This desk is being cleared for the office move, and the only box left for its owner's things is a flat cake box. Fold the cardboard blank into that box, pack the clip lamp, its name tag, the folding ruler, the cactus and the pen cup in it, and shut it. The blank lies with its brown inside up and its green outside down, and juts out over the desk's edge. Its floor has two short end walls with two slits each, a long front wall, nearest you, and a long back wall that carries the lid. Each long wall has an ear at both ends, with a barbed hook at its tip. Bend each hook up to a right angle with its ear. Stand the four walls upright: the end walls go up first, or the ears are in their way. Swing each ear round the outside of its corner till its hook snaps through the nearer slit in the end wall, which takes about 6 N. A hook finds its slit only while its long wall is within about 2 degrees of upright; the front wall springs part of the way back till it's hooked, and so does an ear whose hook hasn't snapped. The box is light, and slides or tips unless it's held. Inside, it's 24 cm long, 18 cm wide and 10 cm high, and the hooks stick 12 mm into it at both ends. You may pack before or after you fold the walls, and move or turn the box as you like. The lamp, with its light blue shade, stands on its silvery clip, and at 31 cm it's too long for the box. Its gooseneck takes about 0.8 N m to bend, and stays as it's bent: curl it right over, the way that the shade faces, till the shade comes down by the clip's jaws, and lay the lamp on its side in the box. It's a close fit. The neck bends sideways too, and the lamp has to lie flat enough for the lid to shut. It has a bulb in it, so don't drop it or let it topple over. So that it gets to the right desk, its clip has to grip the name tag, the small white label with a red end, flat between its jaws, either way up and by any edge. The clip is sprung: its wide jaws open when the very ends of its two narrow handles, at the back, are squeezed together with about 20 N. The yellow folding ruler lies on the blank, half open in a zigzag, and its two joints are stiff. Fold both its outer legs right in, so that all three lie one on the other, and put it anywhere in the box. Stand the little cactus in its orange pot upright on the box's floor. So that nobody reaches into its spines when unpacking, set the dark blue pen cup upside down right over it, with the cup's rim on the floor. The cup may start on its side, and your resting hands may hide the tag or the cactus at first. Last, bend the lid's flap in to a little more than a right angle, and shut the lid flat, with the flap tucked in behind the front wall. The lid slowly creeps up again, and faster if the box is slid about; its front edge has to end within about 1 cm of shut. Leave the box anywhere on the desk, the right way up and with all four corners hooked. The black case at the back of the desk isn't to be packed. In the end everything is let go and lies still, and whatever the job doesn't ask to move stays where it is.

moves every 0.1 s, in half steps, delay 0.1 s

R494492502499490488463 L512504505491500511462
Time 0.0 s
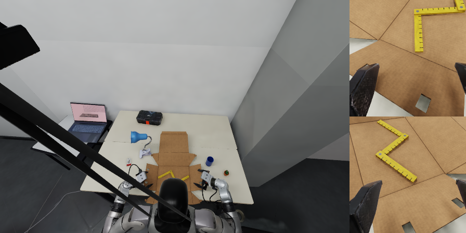C546 R540734333424547544542486589082e576711265 L461741333569556546549511414082e424712265

R486486505496480474463 L525508512482498523462
R482482505496474464476 L533512516476498532475
R482486503493474462495 L535518510472496534494
R484490501491474462500 L532522506468494534500
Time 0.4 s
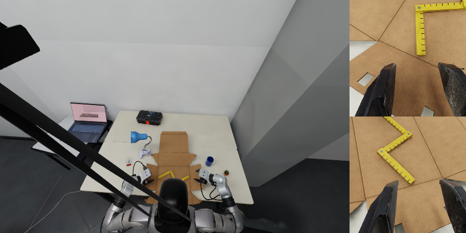C546 R538730335426558535530480593046e578707272 L465741336560568542548511413045e423711273

R484492503491474462500 L530524504466494534500
R486500501491474462500 L526528500466494536500
R488508503491474462500 L524530500466494536500
R490518503491476461500 L524530500466494536500
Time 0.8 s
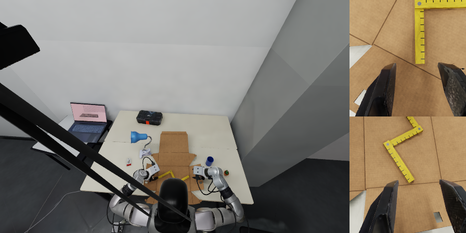C546 R534726336436573522508478597046e579700283 L472742339545583531547507412045e425708292

R492524505491476461500 L520530503467494538500
R492534505491476461500 L508524499476494528500
R492540507493476460500e480476554 L497518488483496515500
R493548509493476460500e475476552 L495512490492498505500
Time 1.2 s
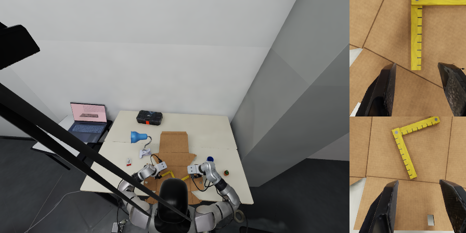C546 R530730338453588508484482597046e576696294 L476747339528594517548501412045e433703307

R494554506493476458500
R495556508495478462500 L499494508
R499548508498480466500 L501490510
R501536512500484472500 L501494508e494478504
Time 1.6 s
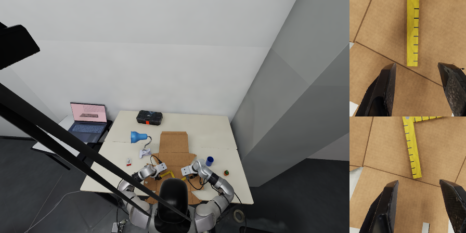C546 R528738338472596499467491594046e571694302 L476747339528595517548501412045e433703307

R503520510501490482500e484480523 L500496504e492478505
R501514510501492486500e487476521
R501514508501494488500 L504502496
R495518508499492488500
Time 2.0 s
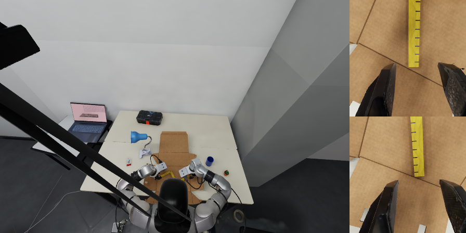C546 R528742339482598496460496591046e568693306 L476746339528595517548501412045e432700308

R495512512501492488500
R497510516503492488500 Le492476503
R499510514503494488500e483482517 Le490472503
R501504512503496490500e487478515
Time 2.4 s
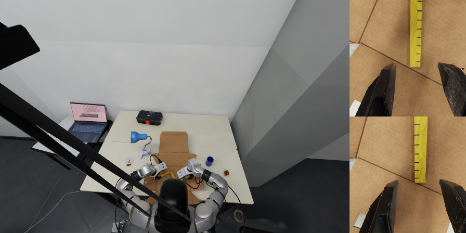C546 R527745339489599495455500589046e565692309 L475746340527595518548503413045e431699308

R499500510 L504502498
R498500506
R499496510
R499492512
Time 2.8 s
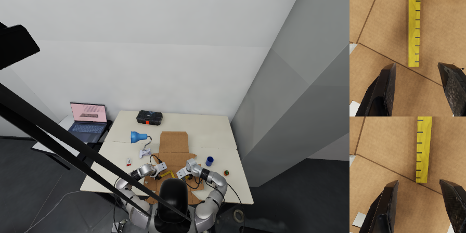C546 R527746339492599494454502589046e564691310 L476746339528595517548501412045e431697308

R497492512
R499494510
R498496506
R498496504
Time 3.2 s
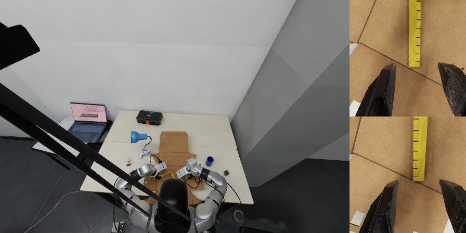C546 R527746340492600495454500589046e564690310 L476746340528595517548502412045e431697308

R498498504
hold
hold
hold
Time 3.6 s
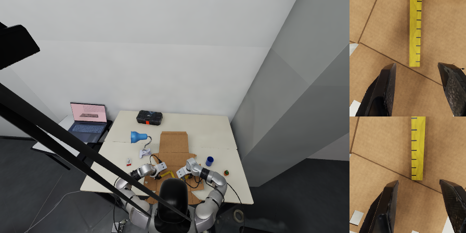C546 R527745341492600496454500589046e563691310 L476746340528595517548502412045e431697308

hold
R498516498500498502494 L502518500500500500495
R498530498500498502494 L504532500500500500495
R500538496 L504540500
R504536498 L502534502
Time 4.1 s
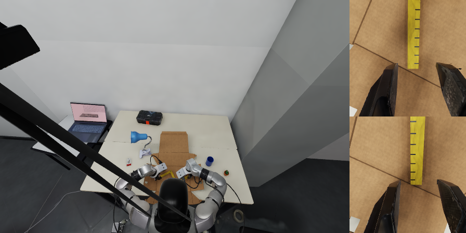C546 R526748341490599496454499589040e563692310 L476749339528595516548501412041e431698308

R506530498 L502528502
R504526498 L502524500e500498500
R504524498 L502522498e500496500
R504524496 L502522496
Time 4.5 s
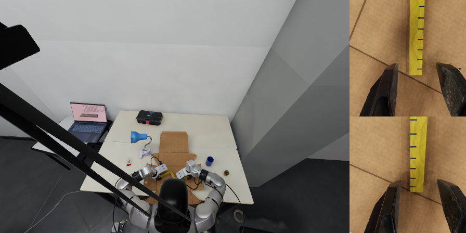C546 R526752341490599496454499589040e563694310 L476754340527595518548502413041e431699307

R506524496 L504520496
R506522496 L502520498
R504516496 L502514496
R504510496 L502508498
